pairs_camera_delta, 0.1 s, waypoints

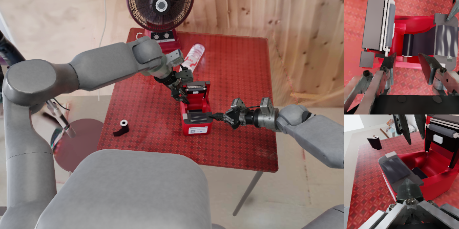R 146 7 1067, -83 -2 55, 35 -80 49, 0. L 57 -61 1083, 47 42 78, 16 83 -54, 37. Camera 1021, 0 -52 -85

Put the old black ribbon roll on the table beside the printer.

R: position x=+3 y=+5 z=+4 rotation rx=-0.7 ry=+0.8 rz=-0.1 | L: position x=+2 y=+9 z=+6 rotation rx=-1.0 ry=-2.0 rz=+4.2 grip=+1
